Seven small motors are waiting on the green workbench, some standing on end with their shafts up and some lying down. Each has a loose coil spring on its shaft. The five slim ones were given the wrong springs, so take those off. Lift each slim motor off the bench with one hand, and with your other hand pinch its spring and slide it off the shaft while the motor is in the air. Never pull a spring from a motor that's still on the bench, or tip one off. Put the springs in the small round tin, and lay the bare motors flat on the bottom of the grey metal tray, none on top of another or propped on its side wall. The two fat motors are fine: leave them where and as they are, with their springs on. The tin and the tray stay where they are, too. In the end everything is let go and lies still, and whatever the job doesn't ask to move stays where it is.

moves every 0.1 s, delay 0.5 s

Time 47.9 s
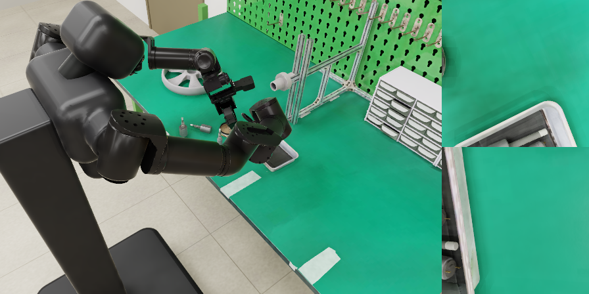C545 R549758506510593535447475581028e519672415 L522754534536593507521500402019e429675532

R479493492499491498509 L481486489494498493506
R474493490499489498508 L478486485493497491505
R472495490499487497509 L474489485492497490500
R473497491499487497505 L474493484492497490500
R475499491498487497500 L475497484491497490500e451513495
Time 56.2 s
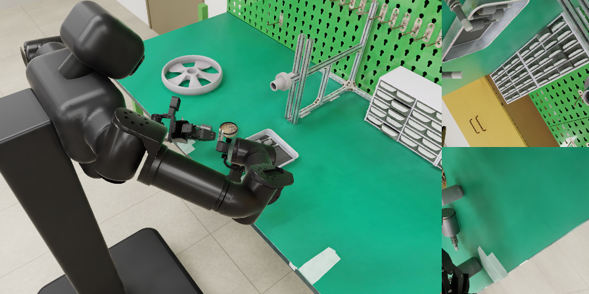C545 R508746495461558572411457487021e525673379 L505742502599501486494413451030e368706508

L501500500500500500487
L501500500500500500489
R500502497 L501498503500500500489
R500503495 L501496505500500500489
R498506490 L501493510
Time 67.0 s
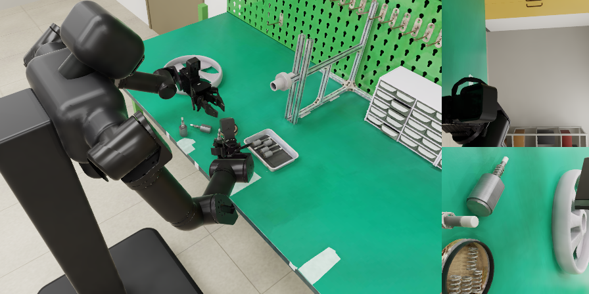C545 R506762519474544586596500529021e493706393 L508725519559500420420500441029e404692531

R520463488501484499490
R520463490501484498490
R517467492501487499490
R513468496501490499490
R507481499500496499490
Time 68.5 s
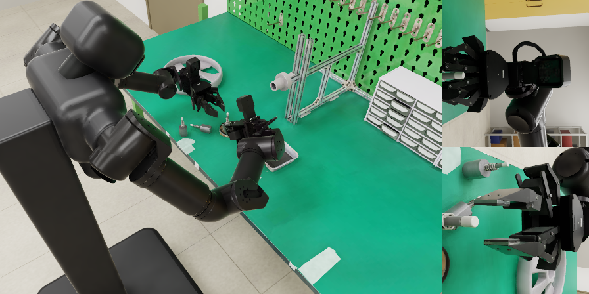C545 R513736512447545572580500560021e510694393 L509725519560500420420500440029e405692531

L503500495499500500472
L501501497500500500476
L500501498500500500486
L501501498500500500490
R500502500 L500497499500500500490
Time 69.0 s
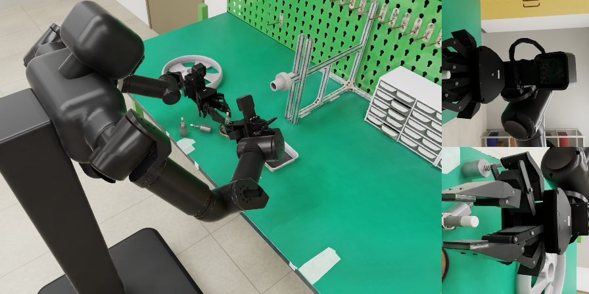C545 R513736512447545572580500560021e510694393 L515726510560498420420500440026e407694528

R500504500 L500492499500501500490
R500509500 L500486499
R499511500 L500482499
R499513499 L500479499
R499514499 L499478499
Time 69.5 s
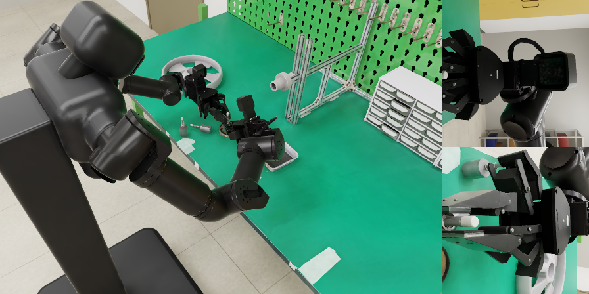C545 R513736512447545572580500560021e510694393 L515726509560498420420500440011e407694528

R512510495500497496490 L494482508501498502490
R524505490499494491490 L488487517501497504490
R535500489499492486490 L485501523503494509490
R538498490500491483490 L486512523505491512490
R525499494500495490490 L489510512503494507490
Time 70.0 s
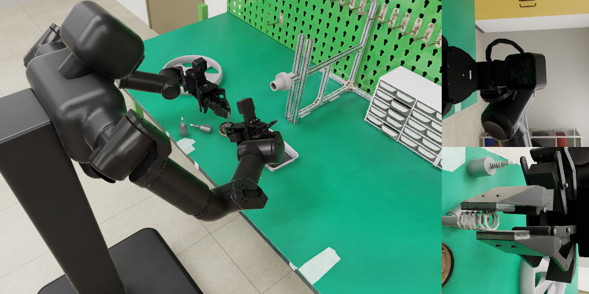C545 R514740512447544572580499560021e510694394 L515718509560498420420500440011e403691532

R522499495499495490490 L492512507503494508490
R525501493499491485490 L493518508503492511490
R531498494499490483490 L492518510505491513490e481492505
R530497495499491483490 L494517506505490513490
R527498496500491483490 L496513505504490512490
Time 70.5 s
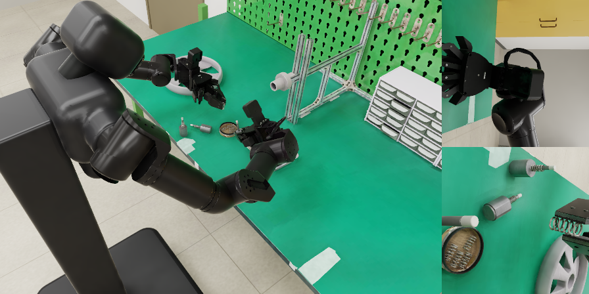C545 R526741508448555565571485569021e513689398 L511716518568509427427494432011e392685539

R525498496500490483490 L495514505504491512490
R523499497499490483490 L495514504504491512490
R522499498499490483490 L496513504504490513490
R520500498499490483490 L497514504505490513490
R520500498499491483490 L497513503505491512490
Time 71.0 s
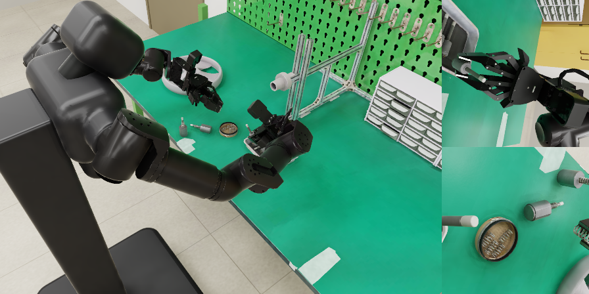C545 R539742504455569557553470579021e517682404 L508725523575529441442486420011e384681542

R518500498499490483490 L497513503504491512490
R516501498499490483490 L497513503505490512490
R514501498499490483490e506493495 L499511502505491512490
R513502497500490483490 L500509501504491512490
R512503497500490483490 L501507503504490512490
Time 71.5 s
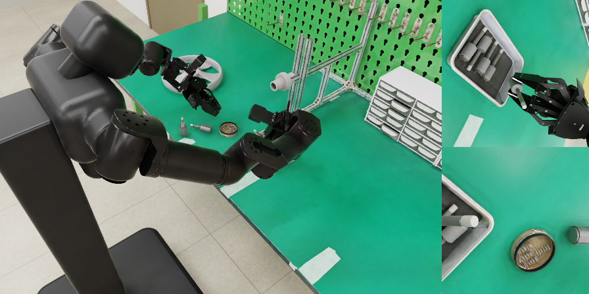C545 R550743502469582549527458587021e520674411 L506733527576551459463482409011e382677544

R512504497499490483490 L501507502504491512490
R510504498499490483490 L501506501504491511490
R509503498499490483490 L501506503505490511490
R507504498499490483490 L501507502505490512490
R507504498499490484490 L502506501504490512490
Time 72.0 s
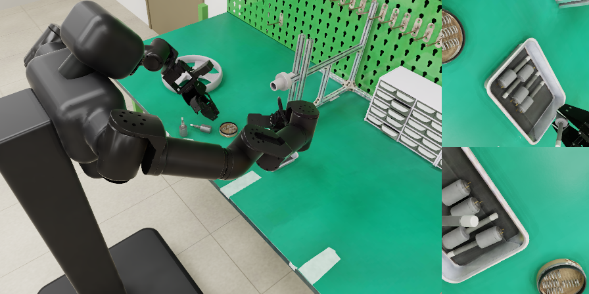C545 R558744500489589543494456590021e522669411 L504741529566573480487484402011e388677544

R503503498499494490490 L503502500502494507490
R503503498499494489490 L502502501502494507490
R505505498500491485490 L499505503503491510490
R503507498500492488490 L502505500502493508490
R502508497499494491490 L502505501502495506490
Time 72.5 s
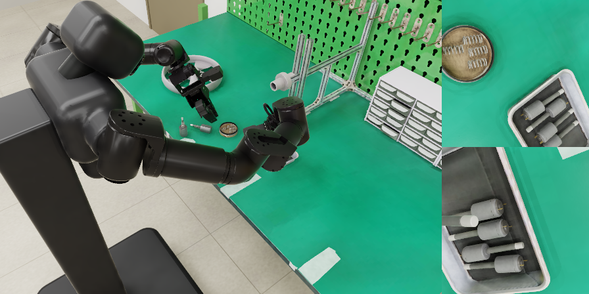C545 R562746500508591542468463587021e525668406 L503745531552586496506492400011e398680541

R501505498499497495490 L500503501501498503490
R499503498
R500502499
R501502499
R501502499
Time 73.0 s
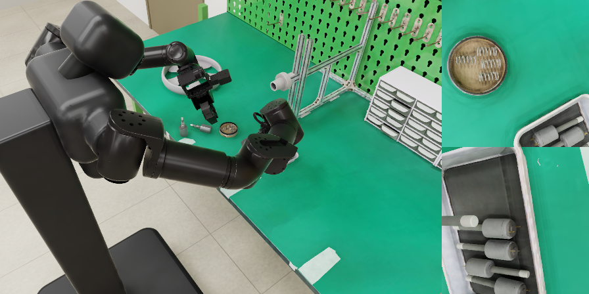C545 R565747499522587543450472582021e526669401 L502748532539592507519499402011e408683538

R500502499
hold
hold
hold
hold
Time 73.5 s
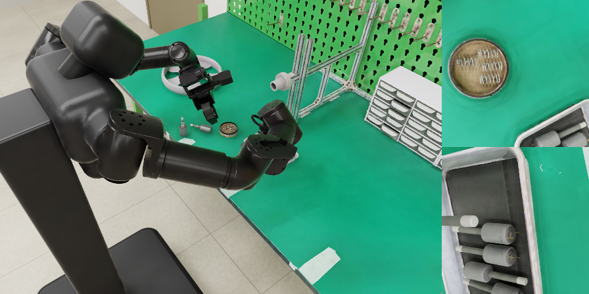C545 R565748499524587543448474581021e526669401 L503748532537593508520500402011e410683537

R502509501 L514505504
R503517503 L528509507
R503520502 L530508505
R502522503 L524510504
R503525505500500499490 L519514504
R502520504 L511513501
R500514502 L505511499
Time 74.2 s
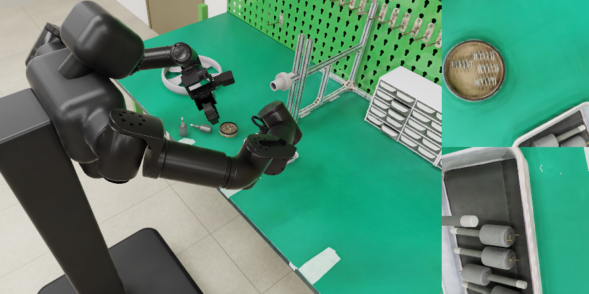C545 R566750500524587543448474581021e525670402 L506750533537593508520500402011e413682536

R501506501 L502507499
R501502500 L501505498
R501500500500500500514 L500503499500500500514
R501500499500500500508 L500502499500500500509
R500500499500500500506 L500501499500500500506
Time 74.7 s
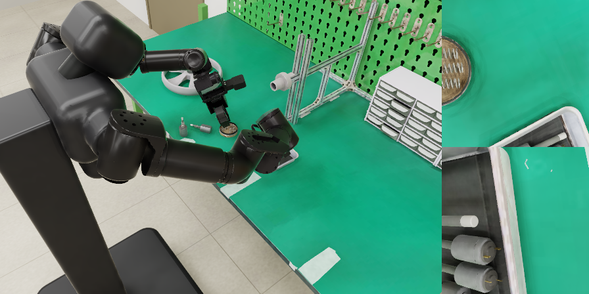C545 R567760502524587543447474581021e522672409 L515756535537593508520500402011e422680533

hold
R499485496 L497487497
R497471492 L495473496
R495453488501500500522 L489464496500500499511
R493444485502500500522 L481463495500500499511
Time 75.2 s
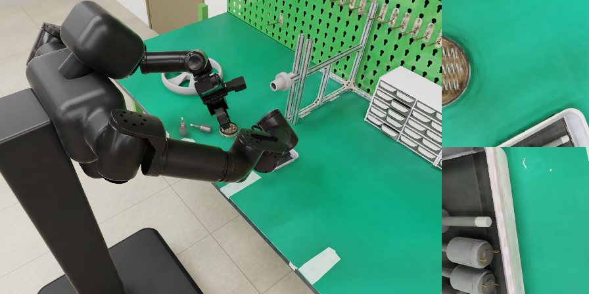C545 R567761502525587543447475581028e521672409 L515757535537593508520500402019e422680533

R495449486502500500526 L475466493500500500537
R496459488501500499515 L473469491500500500531e474494515
R498478494501500499509 L481478494500500499522e480490515
R500491499 L488488501501500499507
R501498500 L494492499
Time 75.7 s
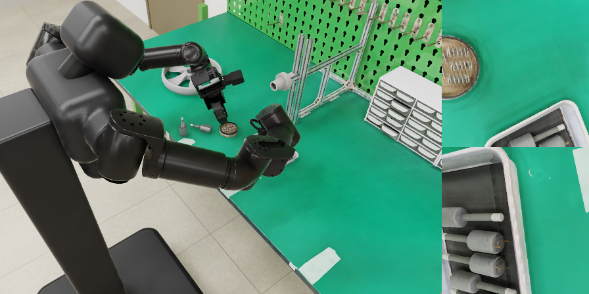C545 R564746497524587543448475581045e526669399 L510745533536593508520500402027e418679536

R501498501 L495493498
L496494498
L496494499e496492506
L495494499e495491507
L496494500
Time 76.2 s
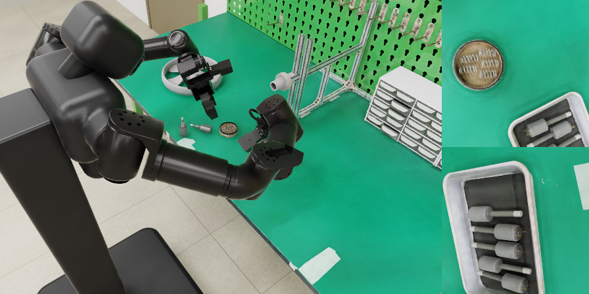C545 R563736494525587543448474581060e528666391 L502736530537593507520499402059e411678540

L499497500
hold
hold
hold
hold
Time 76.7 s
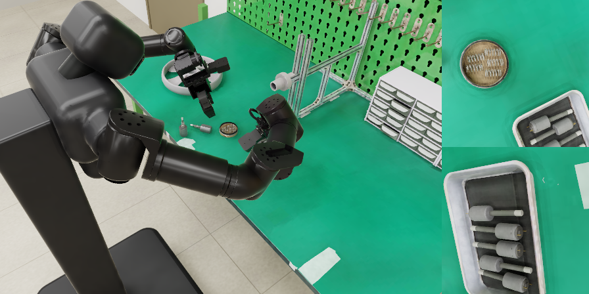C545 R563736494525587544448474581060e528666391 L499733529537593507521499402059e408676542

hold
hold
hold
hold
hold
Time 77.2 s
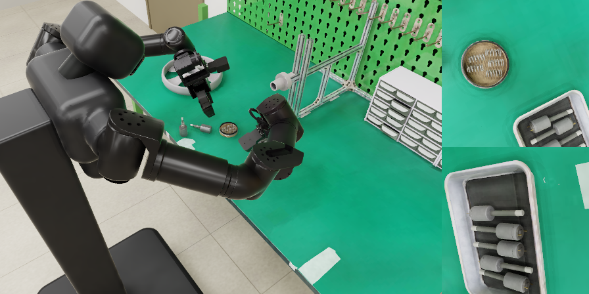C545 R563736494525586544448474581060e528666391 L499733529537593507521499402059e408675543

hold
hold
hold
hold
hold
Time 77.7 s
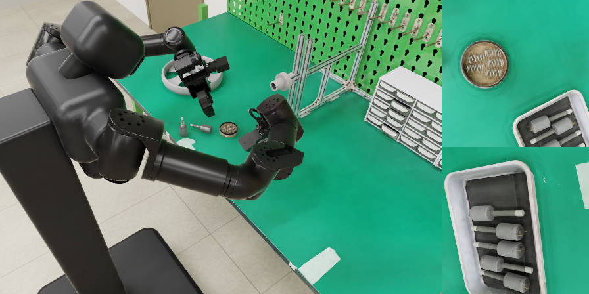C545 R563736494525586544448474581060e528666391 L499733529537593507521499402059e408675543

done
